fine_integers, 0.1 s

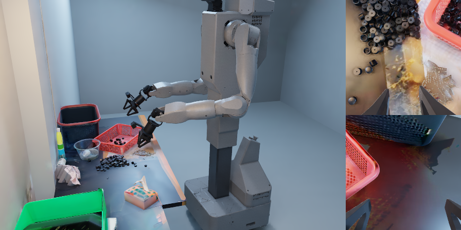R 598 -295 139, 77 -8 -63, 2 -99 15, 89. L 640 164 92, 52 -13 -84, -24 -97 0, 35. Base. Camera 1084 1792 884, -35 -87 -34, -93 37 0
59792,-29484,13883,27232,1220,12848,8924,63957,16357,9173,29317,-3485,8501,3514,0,0,0

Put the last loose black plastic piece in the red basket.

59792,-29485,13880,27235,1219,12840,8914,63285,18360,8118,29415,-2550,8555,3620,-9,10,-3
